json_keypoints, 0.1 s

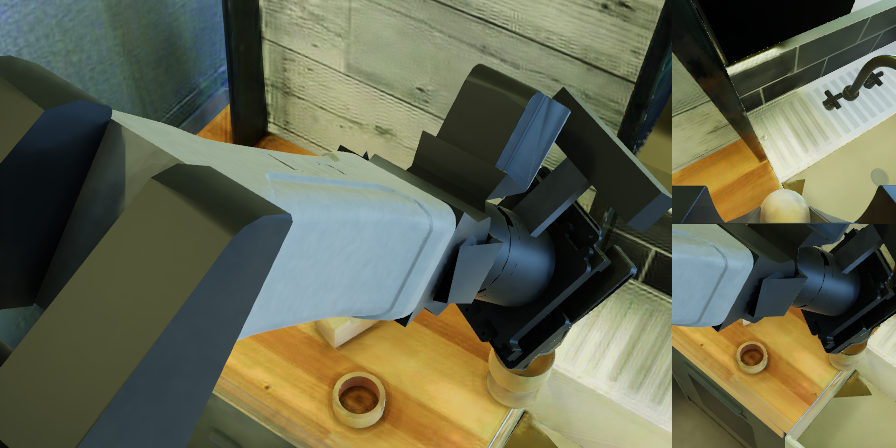R 375 -59 88, 61 -35 -71, -50 -86 0, 37. Camera 16 -131 633, 51 34 -79, 56 -83 0
{"arm": {"points": [301.1, -16.5, 173.3, 388.9, -34.1, 88.4, 360.3, -83.4, 88.2]}}

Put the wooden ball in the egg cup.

{"arm": {"points": [296.7, -17.3, 158.3, 380.6, -39.8, 72.3, 357.5, -79.4, 72.4]}}
